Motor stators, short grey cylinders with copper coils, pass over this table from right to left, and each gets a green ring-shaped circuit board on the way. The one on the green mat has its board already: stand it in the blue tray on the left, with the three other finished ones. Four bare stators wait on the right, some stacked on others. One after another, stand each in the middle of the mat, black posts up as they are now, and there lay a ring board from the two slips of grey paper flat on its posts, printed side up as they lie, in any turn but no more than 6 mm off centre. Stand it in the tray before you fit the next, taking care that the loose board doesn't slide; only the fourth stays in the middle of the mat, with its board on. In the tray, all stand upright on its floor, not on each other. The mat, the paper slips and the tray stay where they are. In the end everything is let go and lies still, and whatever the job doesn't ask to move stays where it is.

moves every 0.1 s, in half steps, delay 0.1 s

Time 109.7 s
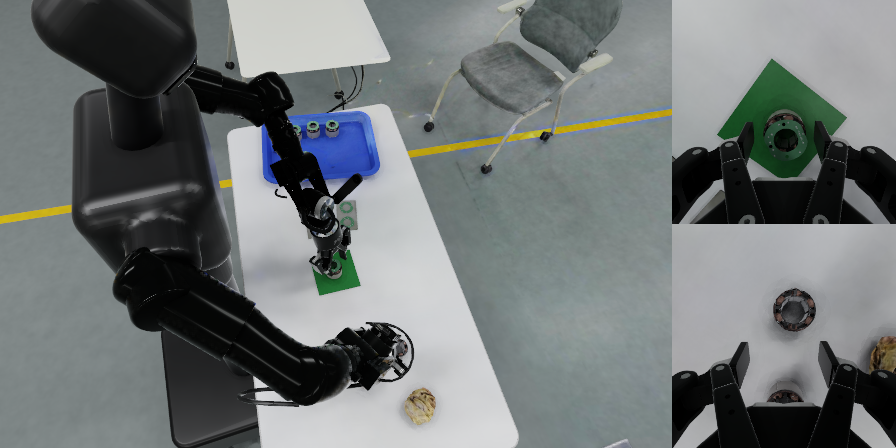C558 R528776329524593526427499569067e489667289 L496779388519597485561500579060e459678436

R557536527 L490542508492502490500
R551554528 L492542508494502492500
R538558522 L494536507496500493500
R523560516 L497530505
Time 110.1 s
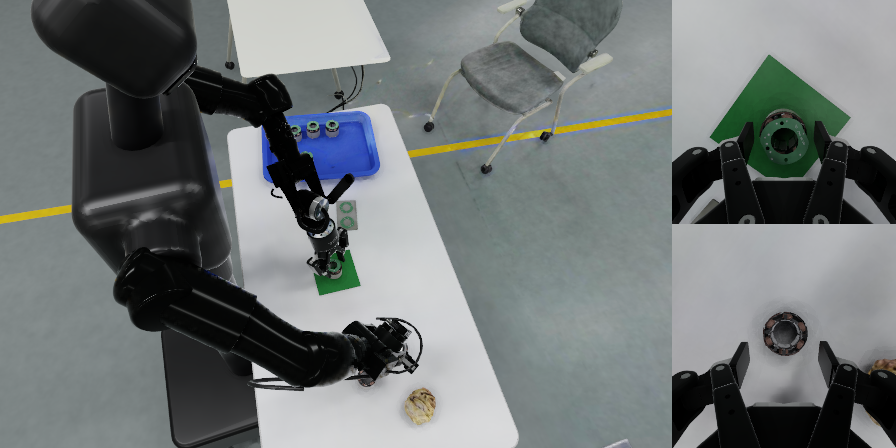C558 R535780332524593526427500569067e489671295 L495784389522596482562500579060e457680436

R515548512500500500495 L497522503499500498495
R509538506500500500495 L498516501499500498495
R505526503500500500491 L498510499501502498491
R504516501500500500491 L498506499501502498491
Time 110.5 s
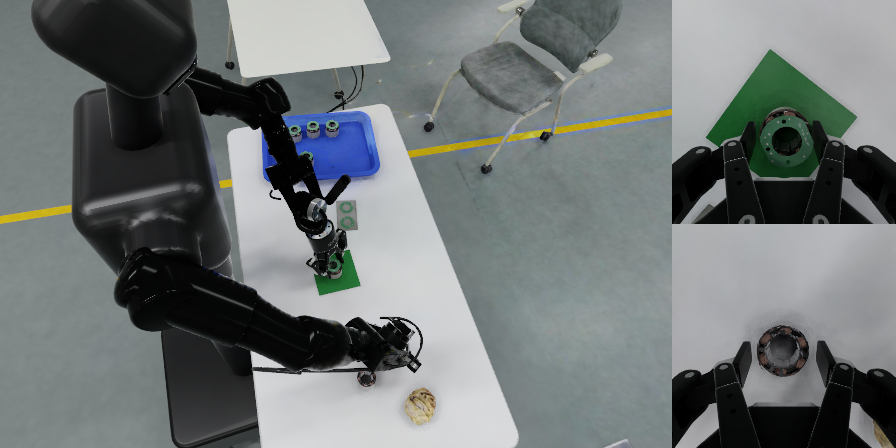C558 R537785334524593526427499569061e488677302 L495786389523596482561500579054e457681436

R502510501500500500491 L500502500500502500491
R500508500500500500491 L500502500500500500491
R499506498500500500491 L500500500500500500491
R499504498498500499491 L500500500500500500491
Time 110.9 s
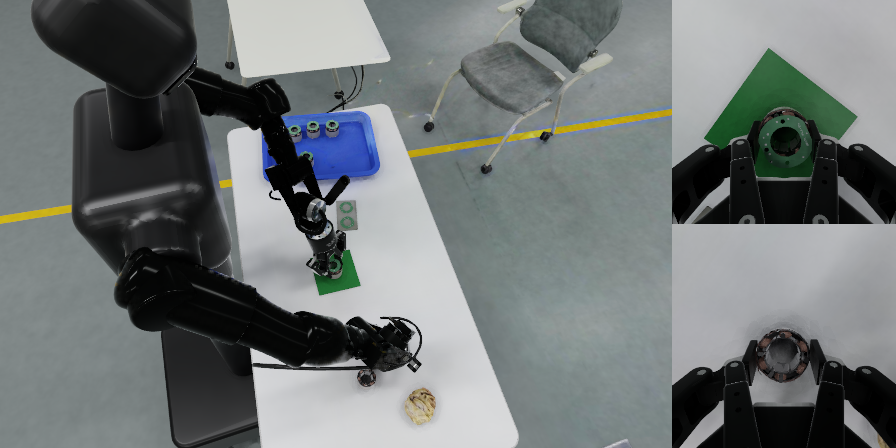C558 R537786334524593527427499569049e487678303 L495786389523596482562500579047e457681436

R499502498498500499491 L500500500500500500495
R499502496498502499491 L500500500500500500495
R499502496498502499495 L500500500500500500495
R499502496498502499495 L500500500500500500505
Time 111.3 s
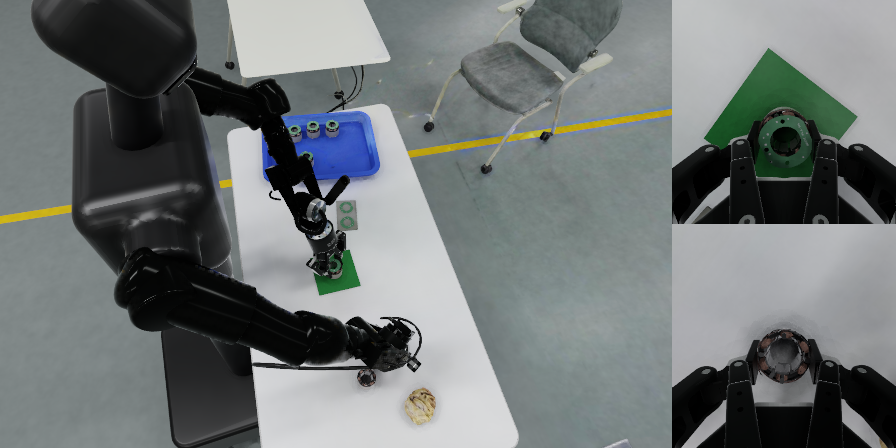C558 R537786334524593527427499569046e487678304 L495786389523596482562500579047e457681436

R499502496498500499495
R499500496500500500505
hold
hold
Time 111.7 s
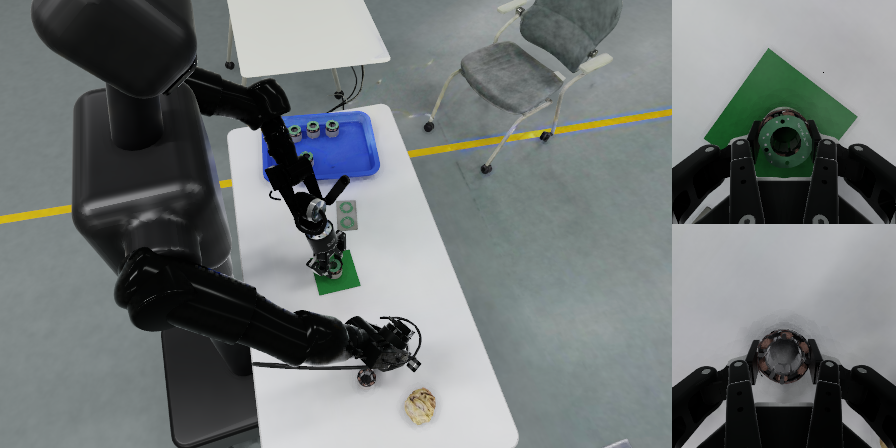C558 R537787334524593527427499569046e487679304 L495786389523595482562500579047e457681436

hold
hold
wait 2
R499492498498500499490 L499488504500498500490
R498486499 L500476508
